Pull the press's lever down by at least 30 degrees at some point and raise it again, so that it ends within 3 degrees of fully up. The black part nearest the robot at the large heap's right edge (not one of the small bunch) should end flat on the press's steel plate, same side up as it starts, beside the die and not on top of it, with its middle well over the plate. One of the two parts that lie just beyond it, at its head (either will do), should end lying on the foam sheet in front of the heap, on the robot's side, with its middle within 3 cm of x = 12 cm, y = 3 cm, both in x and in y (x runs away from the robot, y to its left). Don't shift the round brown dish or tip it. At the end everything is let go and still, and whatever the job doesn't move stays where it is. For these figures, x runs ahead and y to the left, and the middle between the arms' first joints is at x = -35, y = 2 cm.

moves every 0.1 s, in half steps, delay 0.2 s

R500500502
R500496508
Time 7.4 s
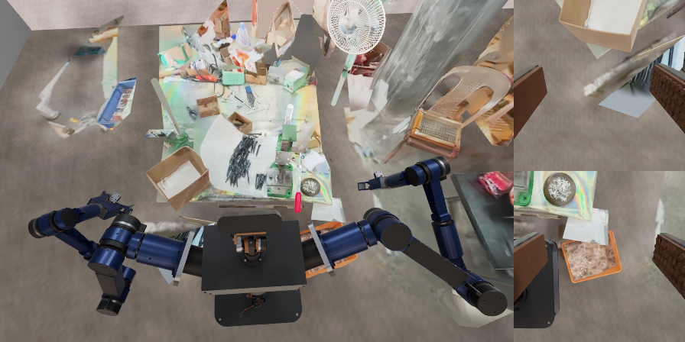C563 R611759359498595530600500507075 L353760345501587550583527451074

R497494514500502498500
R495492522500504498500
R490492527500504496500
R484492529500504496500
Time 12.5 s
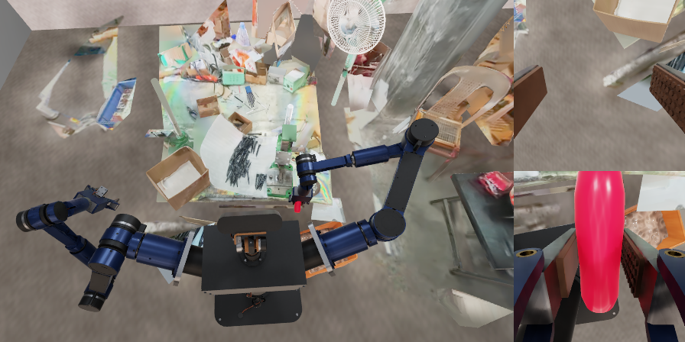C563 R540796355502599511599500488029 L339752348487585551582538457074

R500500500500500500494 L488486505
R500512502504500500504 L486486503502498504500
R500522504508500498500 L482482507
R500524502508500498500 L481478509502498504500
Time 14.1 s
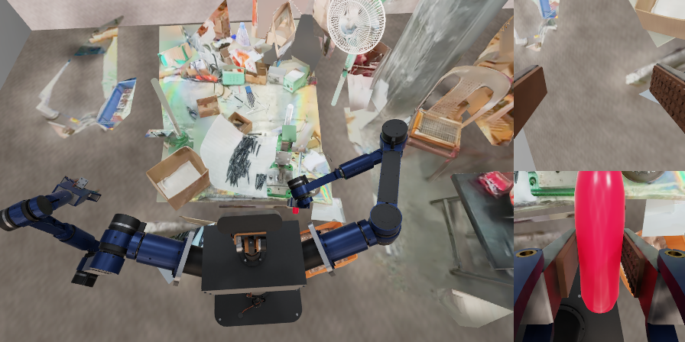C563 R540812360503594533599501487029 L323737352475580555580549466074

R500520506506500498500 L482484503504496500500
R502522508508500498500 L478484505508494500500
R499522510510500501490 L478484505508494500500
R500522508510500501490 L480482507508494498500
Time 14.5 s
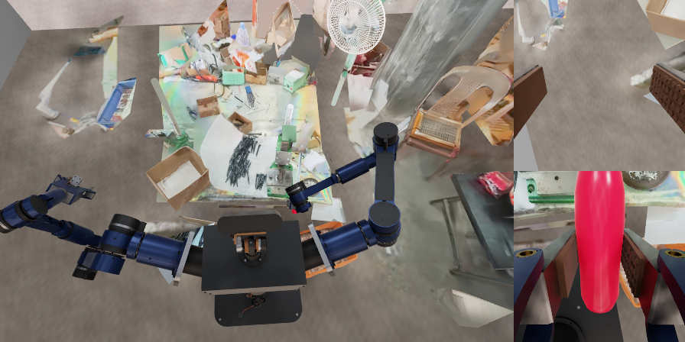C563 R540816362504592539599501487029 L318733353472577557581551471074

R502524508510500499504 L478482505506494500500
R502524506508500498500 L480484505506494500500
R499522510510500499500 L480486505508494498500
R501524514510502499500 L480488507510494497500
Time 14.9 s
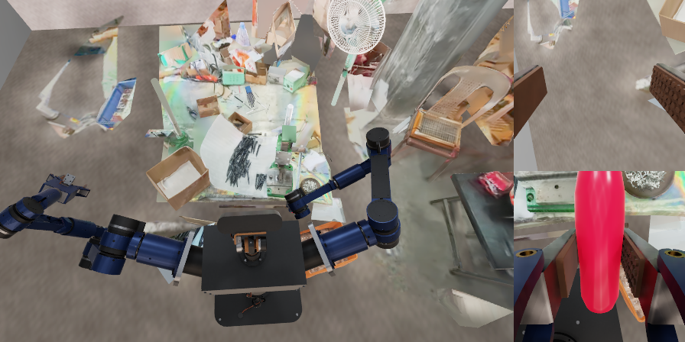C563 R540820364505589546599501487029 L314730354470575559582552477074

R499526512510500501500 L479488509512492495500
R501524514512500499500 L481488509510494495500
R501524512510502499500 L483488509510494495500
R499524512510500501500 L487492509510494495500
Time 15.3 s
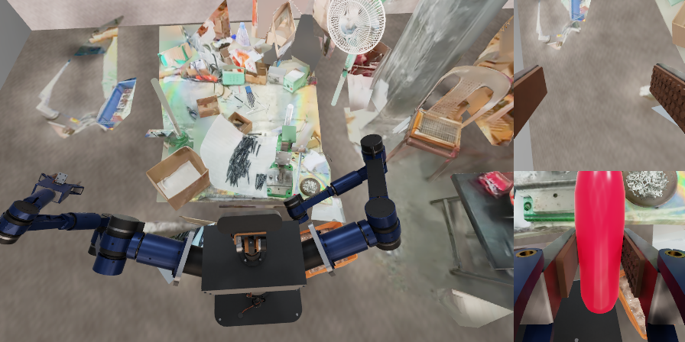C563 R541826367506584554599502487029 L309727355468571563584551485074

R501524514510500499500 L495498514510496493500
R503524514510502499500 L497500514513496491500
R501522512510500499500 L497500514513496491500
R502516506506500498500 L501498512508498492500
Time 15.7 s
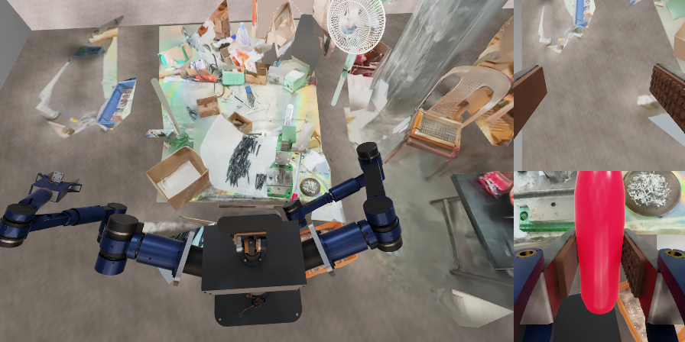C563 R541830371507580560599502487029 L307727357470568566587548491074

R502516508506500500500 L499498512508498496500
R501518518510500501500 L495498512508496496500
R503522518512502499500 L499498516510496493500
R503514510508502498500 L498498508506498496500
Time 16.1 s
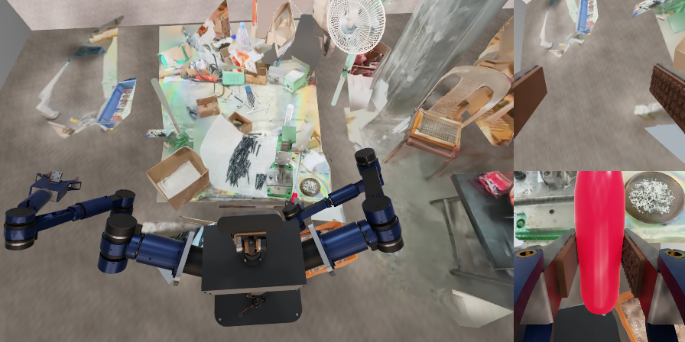C563 R541834374507575565599503487029 L307726360471565570589545496074

R500506498 L501498510508498494500
L499500512510498493500
R500492492494500502500 L505500514511498491500
R499482484490500501500 L507496516511498491500
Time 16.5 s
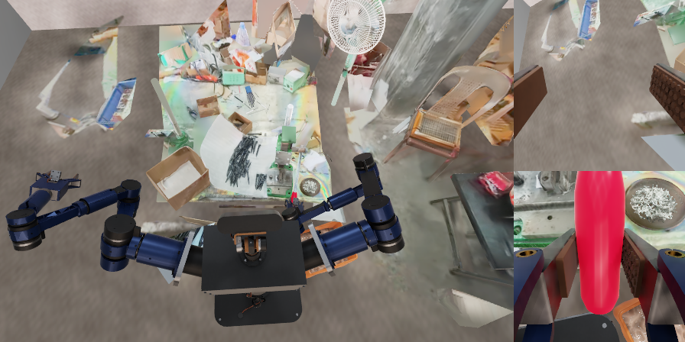C563 R541835375507573568599502487029 L306727361472562573591541500074

R499478484490500501500 L507498514508500492500
R499478486490500501500 L505498510508500492500
R499478486490500501500 L506496508510498493500
R499478484490500501500 L506494508510498493500
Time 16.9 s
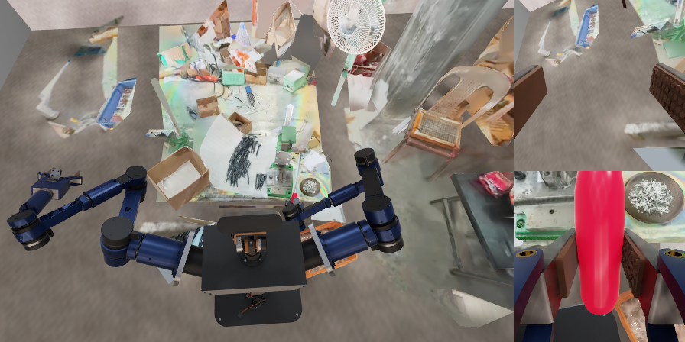C563 R541831372507578562599502487029 L307726364474559577593536504074

R499478486490500501500 L508496508508500492500
R499478488490500501500 L508498506508500492500
R497476488490500501500 L510498507508502492500
R499476486488500501500 L512498507508502492500
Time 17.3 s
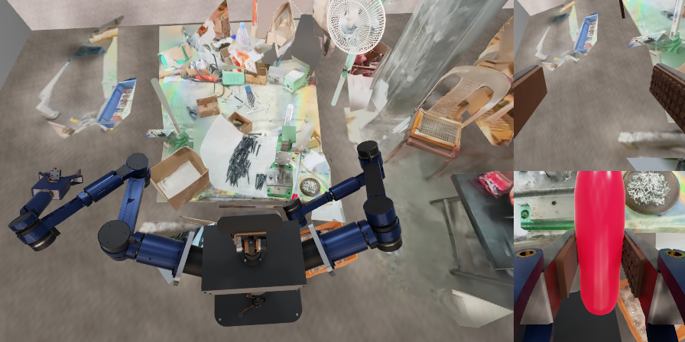C563 R541827368506583556599502487029 L308726365476555580595531507074

R499474488488500501500 L508498504508500492500
R498478492492500502500 L508498504508500492500
R498478492492500502500 L510498507508502494500
R499476490490500501500 L510496507510502495500
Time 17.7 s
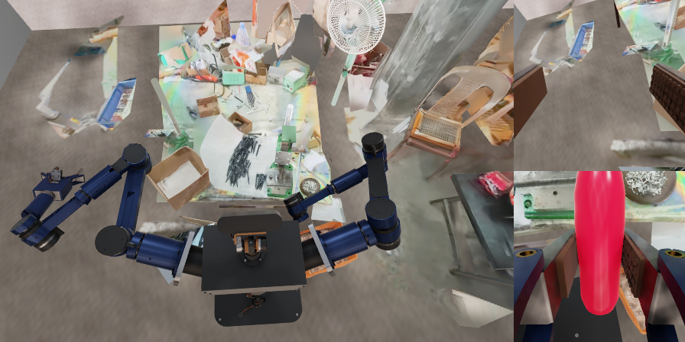C563 R541822365505587548599501487029 L310726366480552583596525507074

R499474490490500501500 L510496507512502495500
R500474492490500501500 L512496507512502495500
R500476494492500502500 L512494507510504493500
R498476494492500500500 L510498507510502495500
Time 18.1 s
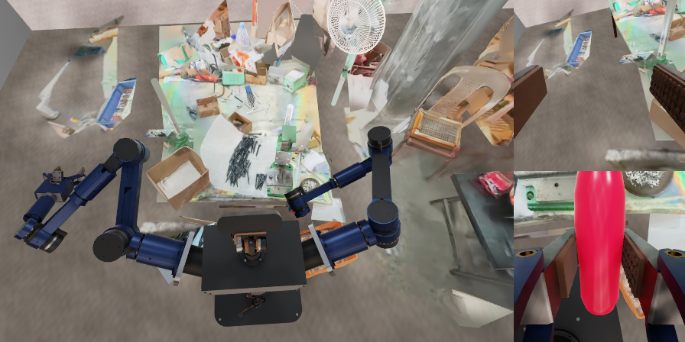C563 R540817362504591541599501487029 L312726367483547587597522508074

R498474492490500499500 L510498507514502497500
R498472494490500501500 L515492511516504495500
R500472494490502501500 L513496511514502493500
R500476496492502502500 L510498509512502495500
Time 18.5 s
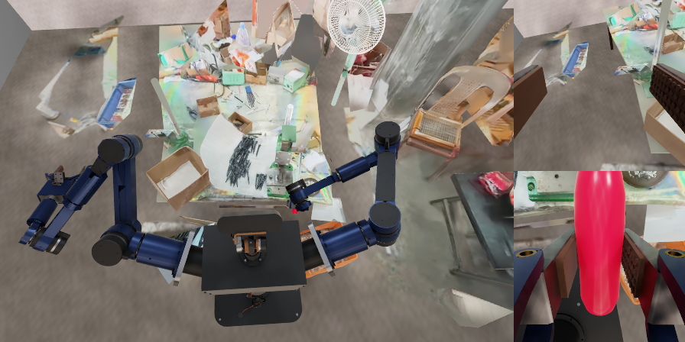C563 R540812360504594534599500487029 L314725368486539591598518507074

R500478494490500501500 L512496509514502495500
R500474494490500501500 L515496511514500495500
R500472498490500501500 L517496513514502495500
R500474498490500501500 L517496513514502495500
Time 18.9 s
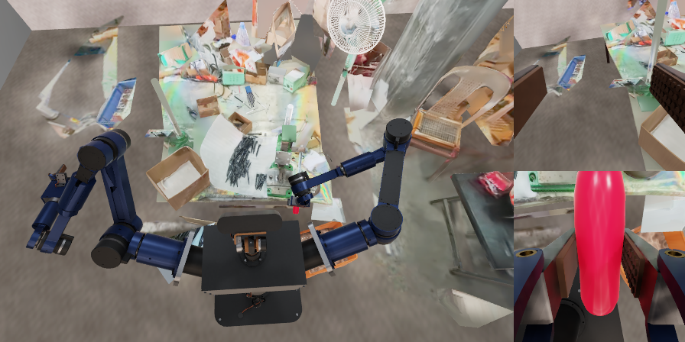C563 R540807358503596526599500487029 L316725370488531594599514508074

R500472496490502501500 L517498511514502495460
R500472498490502501500 L519496513514502495460
R500474496490500501500 L517498513514502493460
R500482498494500500534 L519498513514502493471
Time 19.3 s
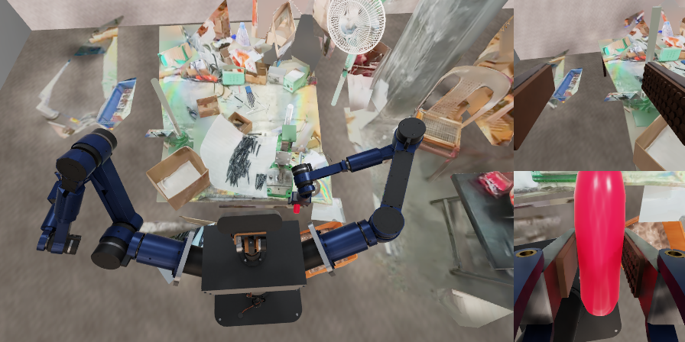C563 R540801356502598518599500488029 L320724373490521597599510508046

R500490500498502500534 L519500513514500495488
R500486498496500502526 L521500511514500495500
R500480498492500502508 L521500511514500493500
R500454500 L512468507520500497500
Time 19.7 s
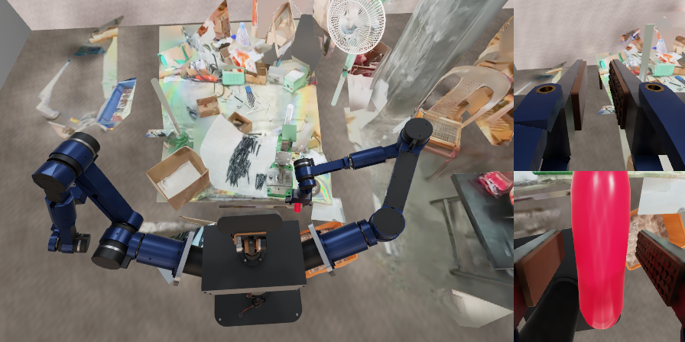C563 R540798355502599513599500488061 L324724375492511599600505508017

R500432502 L504436500524500501500
R516422503 L500430496524500503500
R534420500 L500428494524500503500
R554422497 L501428490524500503500
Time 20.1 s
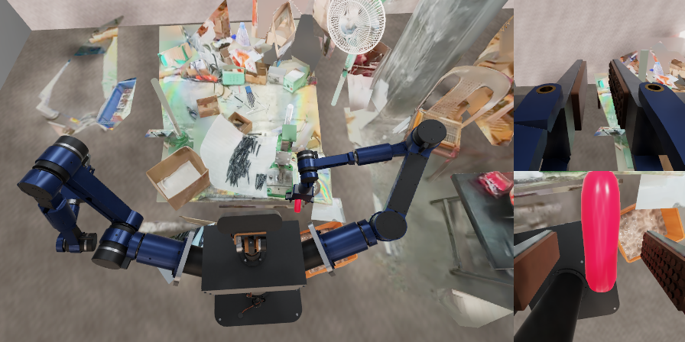C563 R541786355502599510599500487062 L325714376492495600600504508017

R566424496 L501428486524500503500
R538456498 L500462492514500503500
R508486502 L500492498
hold
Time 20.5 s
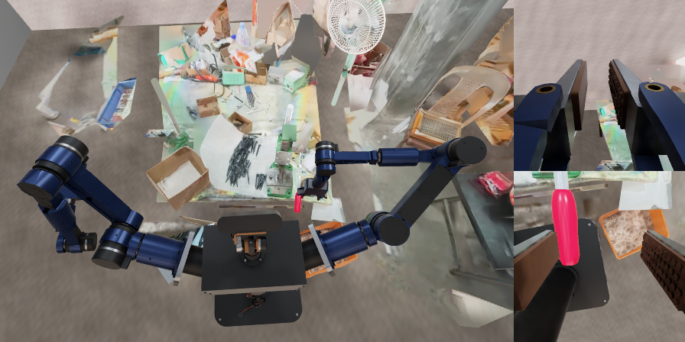C563 R552772354502599511599500487062 L326701373492479598599505509017

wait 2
L496502500
L490506499500496498500
L480514497502492496500
L472520496504492496500
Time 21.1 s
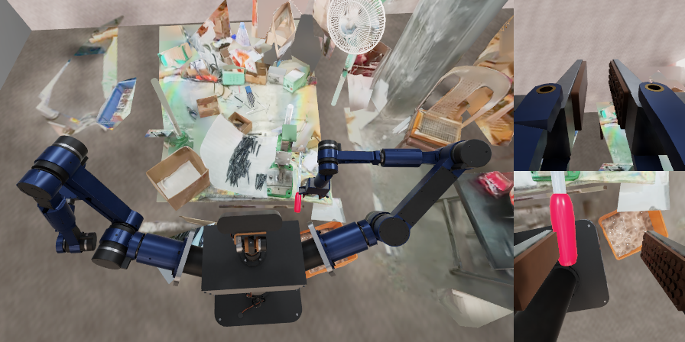C563 R552772354502599511599500487062 L325701373491479597599505510017

L466532496504490492500
L462542498505486490500
L460554500503486490500
L462568502503486488500
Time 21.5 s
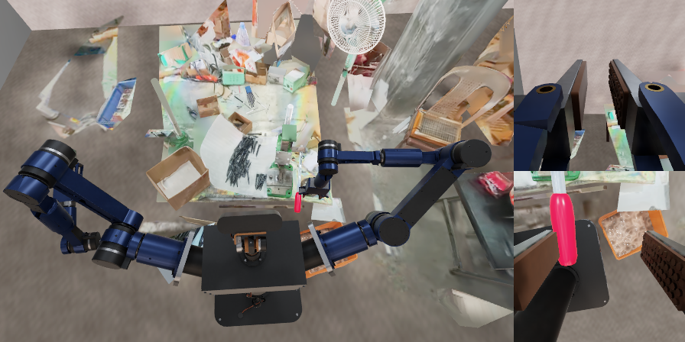C563 R552772354502599511599500487062 L318708372482477596598500519017

L470582504501484486500
L479598511499484482500
L493608518497488482500
L511620525493490480500
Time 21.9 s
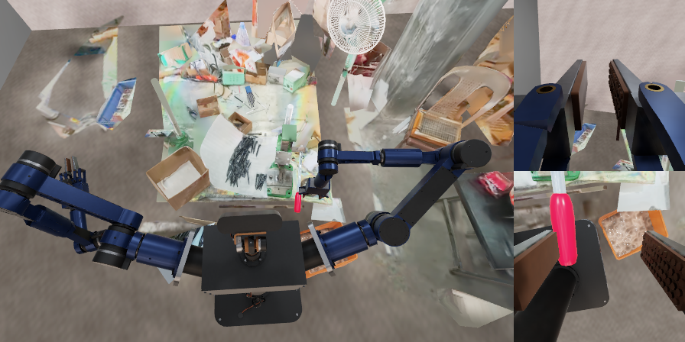C563 R552772354502599511599500487062 L310725373468479593595491530017

L530626532491492479500
L554630541489496479500
L579636549487500477500
L605632552487504479500
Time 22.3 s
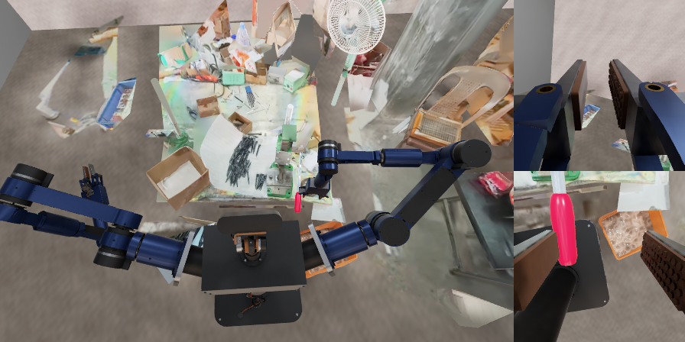C563 R552772354502599511599500487062 L315752380460490591591481537017

L631626556485508479500
L653614557483512479500
L669596552483516483500
L687584549485520483500
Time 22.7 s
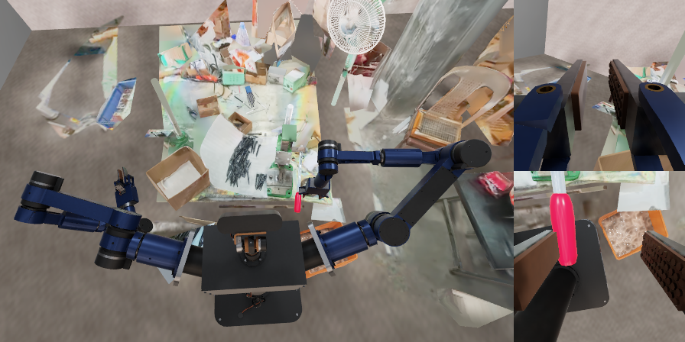C563 R552772354502599511599500487062 L341778391464507593589472536017

L698568542485524485500
L703552530487526487500
L695534519489526489500
L696522509488528491500
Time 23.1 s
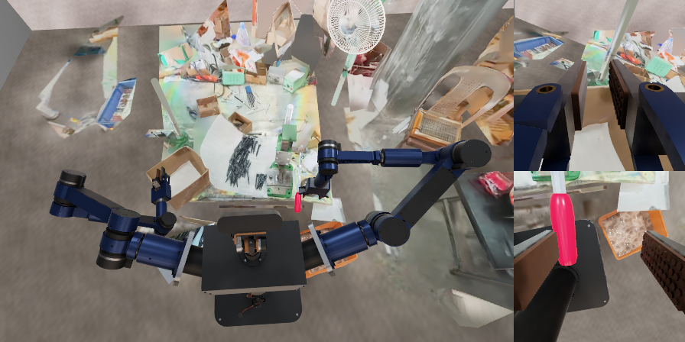C563 R552772354502599511599500487062 L381794400481520596591467525017

L686510501492528494500
L669502492494526496500
L651496485494522496500
L627492481496520496500
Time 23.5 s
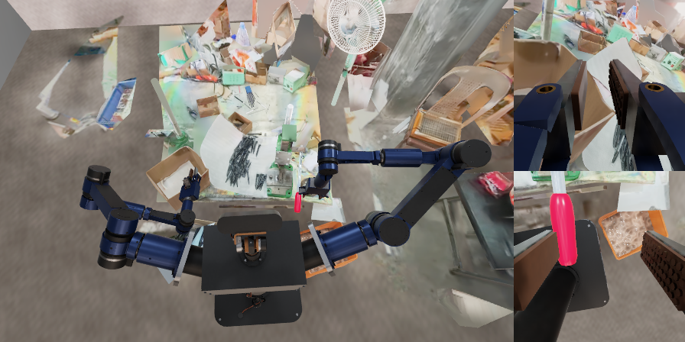C563 R552772354502599511599500487062 L420797401502528596593465508017

L597490484498516498500
L571492486498512500500
L543494490498508500500
L516498497
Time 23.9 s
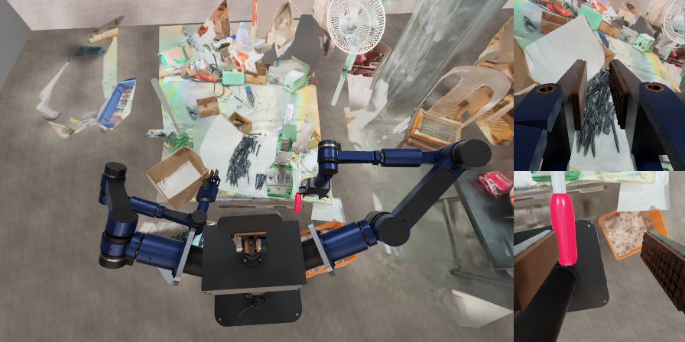C563 R552772354502599511599500487062 L442796398513530594593464498017

hold
hold
hold
hold
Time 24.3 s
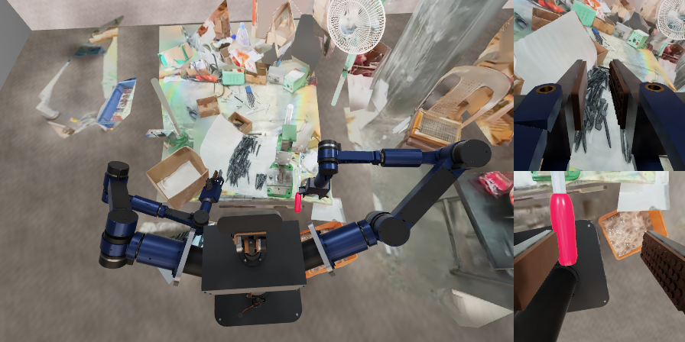C563 R552772354502599511599500487062 L444796397515530594593464497017

L500506502
L506520508498500504500
L513538515495500510500
L519554523493500514500
L524568527491502516500
L528576534489502517500
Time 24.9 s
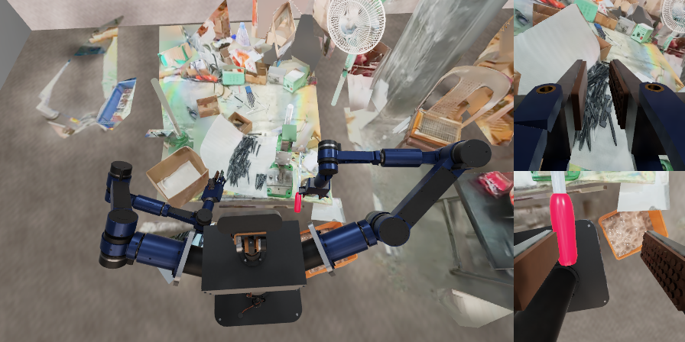C563 R552772354502599511599500487062 L446804400513534593595470498017

L530584538487500519500
L534584538485498519500
L538584538483498519500
L540580538483498517500
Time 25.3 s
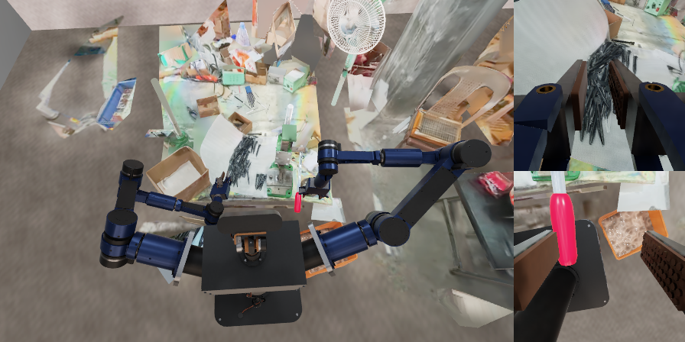C563 R552772354502599511599500487062 L451822408507545589599484500017

L540572534485498515500
L544566531483496513500
L544558529483494509500
L547546525484496507500
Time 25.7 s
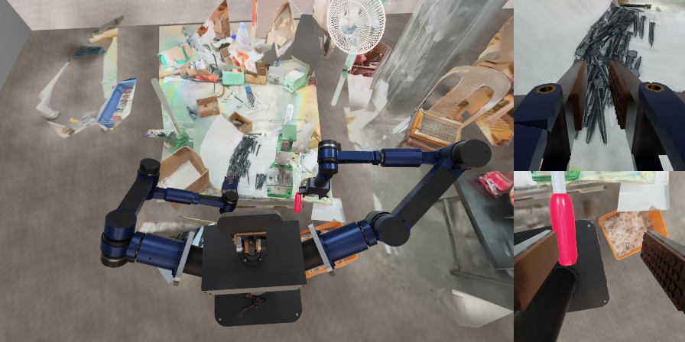C563 R552772354502599511599500487062 L459838416499557582600497504017

L547538519484496505500
L547528517486494501500
L543520513488494499500
L541514510490496499500
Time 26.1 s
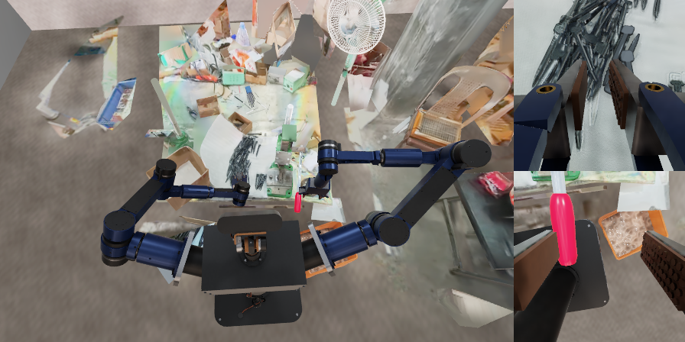C563 R552772354502599511599500487062 L469847420493567574600501508017

L536510506492496500500
L530506504494496498500
L524502503
L514500503498498498500
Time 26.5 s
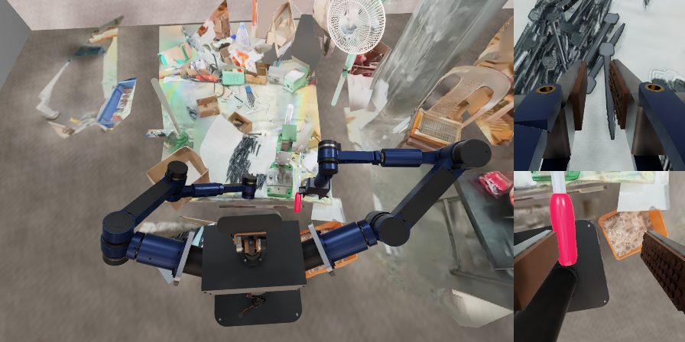C563 R552772354502599511599500487062 L476850422492571569599501511017

L506500500
hold
hold
hold
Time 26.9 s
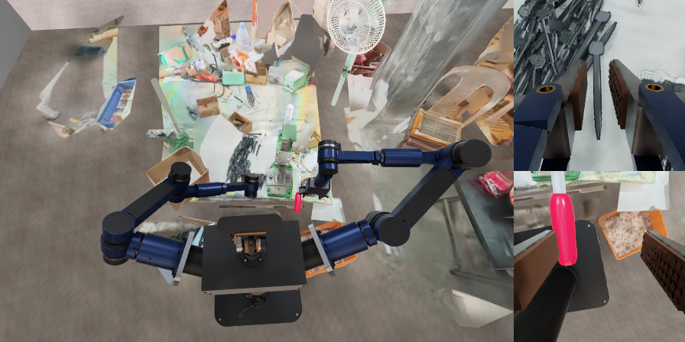C563 R552772354502599511599500487062 L477850422492572569599500512017

hold
L500516500
L500546500500502500500
L498550496
L498526494
L500506498
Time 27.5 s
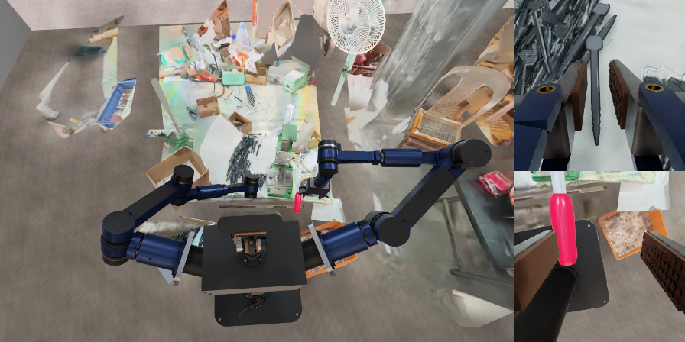C563 R552772354502599511599500487062 L478857423492572569599499511017

hold
hold
hold
L500502498
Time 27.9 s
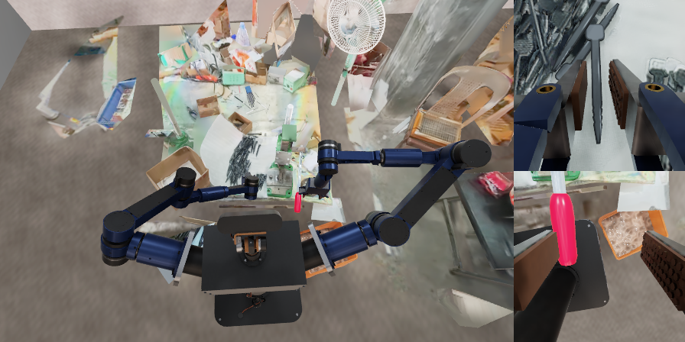C563 R552772354502599511599500487062 L478857423492572569599500511017

L498504500
L500504500
L500504500
L500506498500502500500
L498506498
L498504500
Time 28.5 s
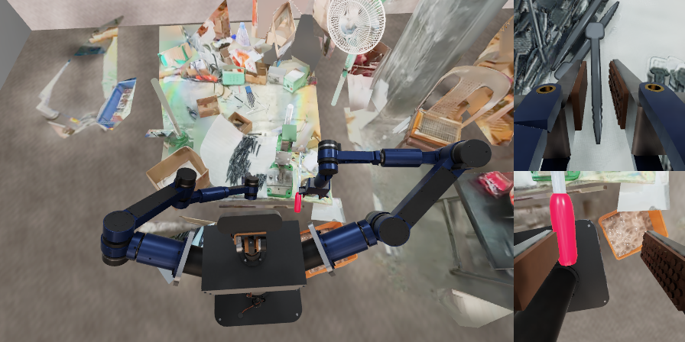C563 R552772354502599511599500487062 L478858423493572569599500511017

L500504500
L500504500
L500504498
hold
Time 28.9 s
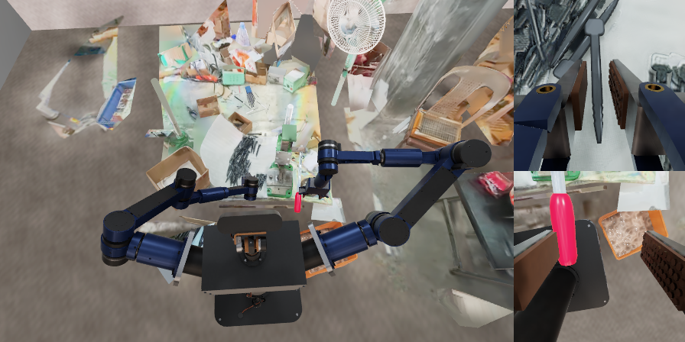C563 R552772354502599511599500487062 L477859423493572569599500511017

L500504500
hold
hold
L500502500
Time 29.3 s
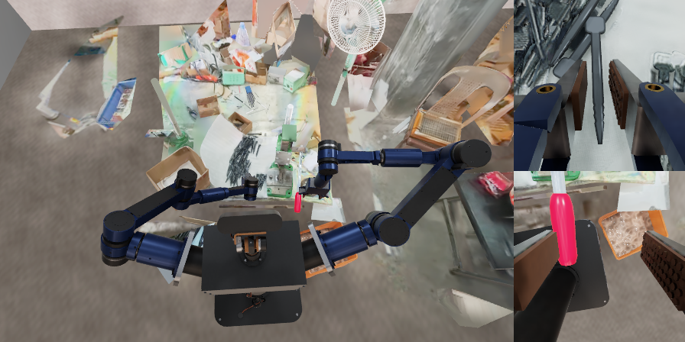C563 R552772354502599511599500487062 L478860422493572569599500511017

L500504500
hold
hold
L500502500
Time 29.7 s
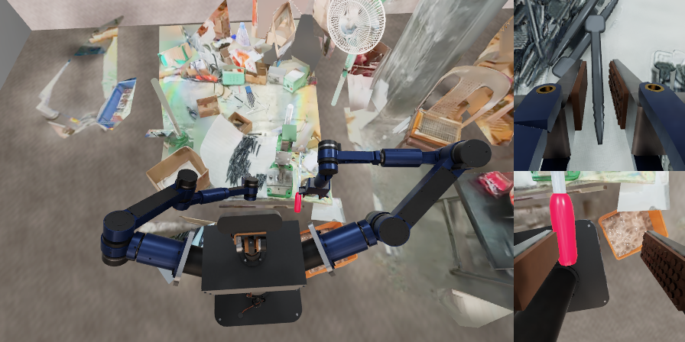C563 R552772354502599511599500487062 L478860422493572569599500511017

L500504500
L500504500
L500500500
hold
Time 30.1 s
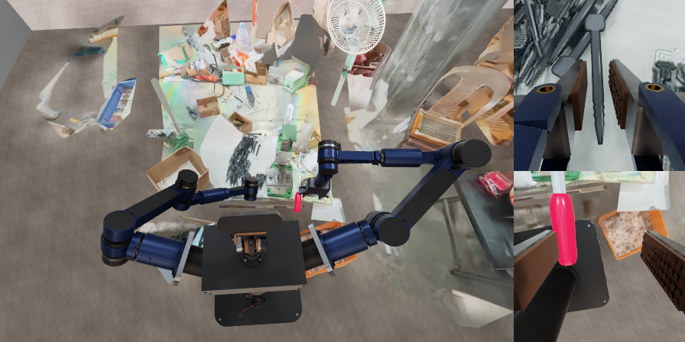C563 R552772354502599511599500487062 L478860422493572569599500510017

hold
hold
hold
L500500500500500500490
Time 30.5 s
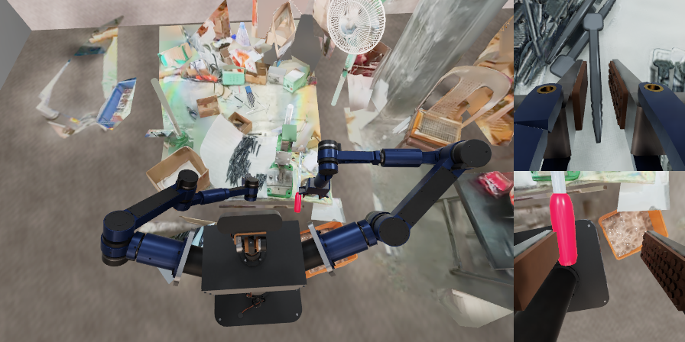C563 R552772354502599511599500487062 L478860422493572569600500510017

L500500500500500500490
L500500500500500500494
hold
hold
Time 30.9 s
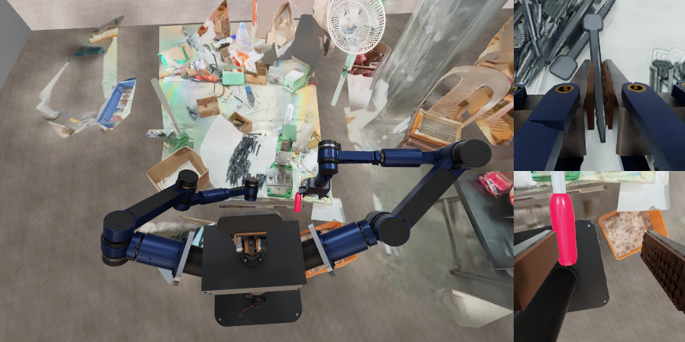C563 R552772354502599511599500487062 L478860422493572569600500510005

hold
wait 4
L500498500
L500492500
L500486500
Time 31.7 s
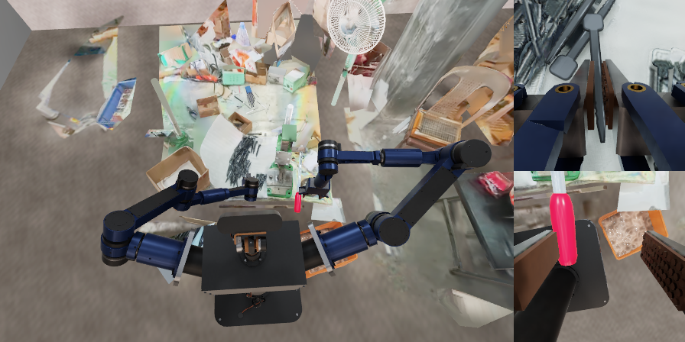C563 R552772354502599511599500487062 L478860422493572569600500510005

L500484502
L500482502
L500478502
L500474502
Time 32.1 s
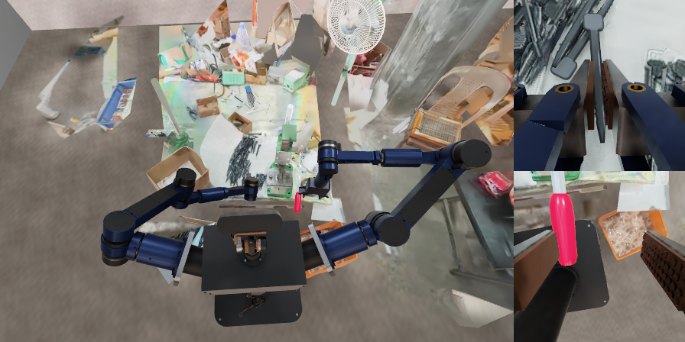C563 R552772354502599511599500487062 L479858421494572569600499509005

L498472502
L498484502
L500496502
L500500500
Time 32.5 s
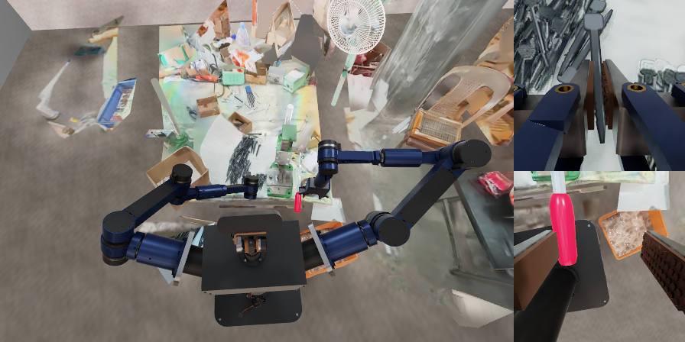C563 R552772354502599511599500487062 L479853422494572569600499509005

hold
L512490497500504500500
L526482494500508498500
L531480492500510498500
L530480494500510498500
